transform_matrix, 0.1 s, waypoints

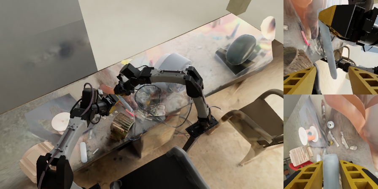R 387 -11 172, 28 64 -71, -8 -72 -69, 24. L 298 43 233, 17 -80 -57, 3 -58 82, 52. Camera -194 189 1037, 48 -31 -82, -52 -85 2
right matrix: 0.956 -0.077 0.284 0.387 -0.250 -0.723 0.644 -0.011 0.156 -0.687 -0.710 0.172; gripper: 0.024
left matrix: 0.985 0.025 0.172 0.298 0.155 -0.577 -0.802 0.043 0.079 0.816 -0.573 0.233; gripper: 0.052

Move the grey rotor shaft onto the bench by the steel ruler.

right matrix: 0.949 -0.050 0.311 0.385 -0.259 -0.683 0.682 -0.015 0.179 -0.728 -0.661 0.204; gripper: 0.000
left matrix: 0.985 0.006 0.170 0.292 0.146 -0.543 -0.827 0.044 0.087 0.840 -0.536 0.252; gripper: 0.053
